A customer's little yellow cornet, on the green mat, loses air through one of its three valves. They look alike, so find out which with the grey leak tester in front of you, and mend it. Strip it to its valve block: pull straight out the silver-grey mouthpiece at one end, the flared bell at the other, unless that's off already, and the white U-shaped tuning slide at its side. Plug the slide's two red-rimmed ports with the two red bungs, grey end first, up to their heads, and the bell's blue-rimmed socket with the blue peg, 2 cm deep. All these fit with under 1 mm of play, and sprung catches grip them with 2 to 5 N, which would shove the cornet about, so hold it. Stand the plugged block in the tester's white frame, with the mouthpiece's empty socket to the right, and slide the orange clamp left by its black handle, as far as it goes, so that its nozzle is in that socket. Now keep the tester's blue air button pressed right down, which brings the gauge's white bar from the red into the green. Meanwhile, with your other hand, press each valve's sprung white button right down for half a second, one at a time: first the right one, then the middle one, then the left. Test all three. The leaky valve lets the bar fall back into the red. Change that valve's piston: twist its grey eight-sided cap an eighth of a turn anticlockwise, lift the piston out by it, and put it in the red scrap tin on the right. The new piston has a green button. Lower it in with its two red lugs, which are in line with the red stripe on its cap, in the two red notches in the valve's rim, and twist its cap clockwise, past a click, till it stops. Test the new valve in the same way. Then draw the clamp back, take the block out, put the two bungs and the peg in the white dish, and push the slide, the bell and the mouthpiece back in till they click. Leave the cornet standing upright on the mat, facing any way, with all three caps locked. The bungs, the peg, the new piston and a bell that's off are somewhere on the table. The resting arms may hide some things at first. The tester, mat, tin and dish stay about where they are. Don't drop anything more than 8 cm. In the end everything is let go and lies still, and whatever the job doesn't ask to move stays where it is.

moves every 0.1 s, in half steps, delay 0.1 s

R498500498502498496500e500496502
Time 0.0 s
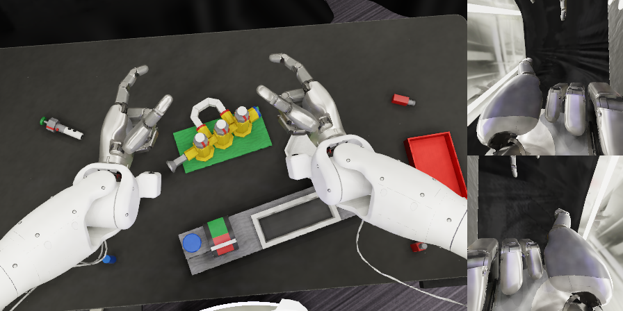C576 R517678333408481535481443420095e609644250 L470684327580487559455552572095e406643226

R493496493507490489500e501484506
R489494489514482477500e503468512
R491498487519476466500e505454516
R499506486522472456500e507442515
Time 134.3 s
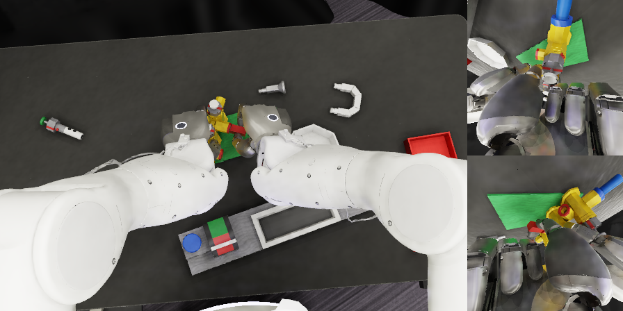C576 R506722324465593510471500404012e563617270 L488716318513599510448498586029e458606257

R490500501
R490500501
R494498499
R496498500 L504500500
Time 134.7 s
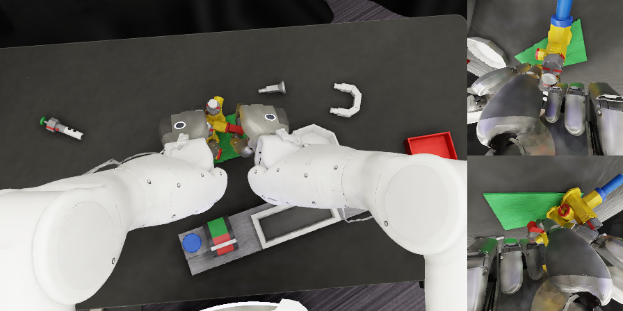C576 R505723324466593510471500404012e563618270 L487716318513599510448498585029e458606257

R496498500 L504500500
R496498500 L504500498
R496498500 L504500498
R496498500 L504500500
R496498500 L504500500
R496498500 L504500498
R498500500500500500517 L504500498
R502500500500500500517 L504500500
R502500500500500500511 L504500500
hold
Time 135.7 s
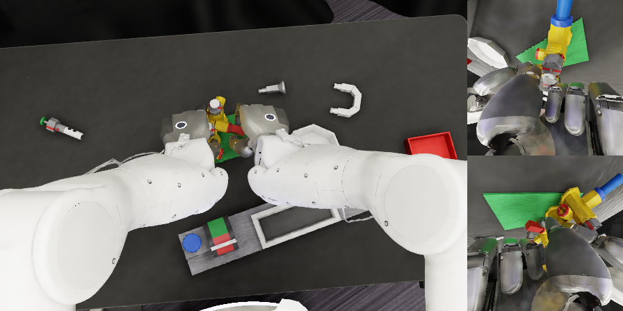C576 R505723324466593510471500404023e563616270 L488716319513599510448498586029e458606257

R506478499
R512456497
R514450499
R512452497
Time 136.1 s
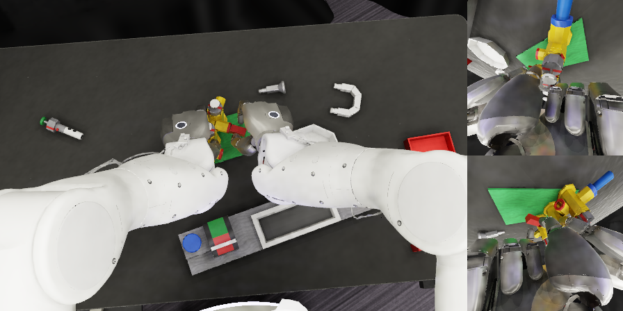C576 R507715323465593510471500404023e565612269 L488716319513599510449498586029e458606257

R508474499
R502496500e492490499
R500502500e490494499
hold
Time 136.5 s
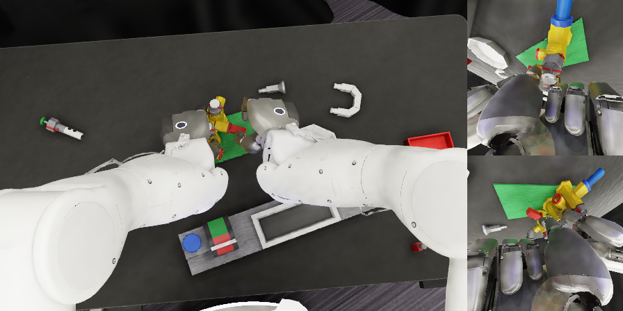C576 R508712323465593510471500404023e566607269 L488716319513599510449498586029e458606257

hold
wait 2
R504498500e504500500
R512498503500498502500e516500499
R521496508500494504500e530502499
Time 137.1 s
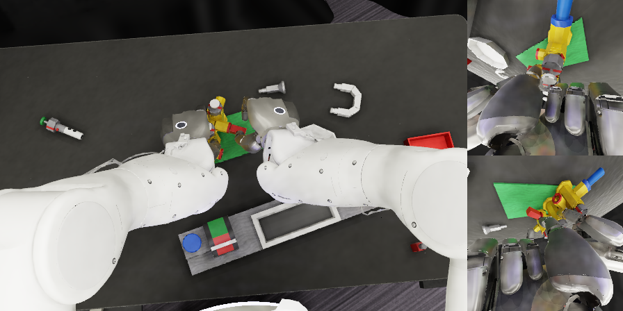C576 R509712324465593510472500404023e568607269 L488716319513599510449498586029e458606257

R531494511502492504500e546504498
R543492510501492506500e559506495
R553492509501490508500e571508490
R564492508501488510500e582510485
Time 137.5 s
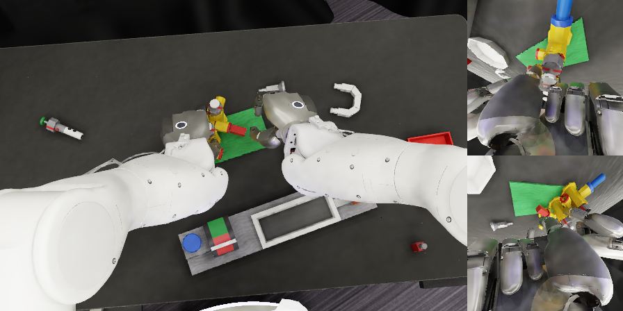C576 R518710326460591509479500402023e581608267 L488716319513599510449498586029e458606257

R574492501501488510500e590512476
R583492495503488508500e595516466
R589492488503486508500e598518456
R596494478503486508500e599520446
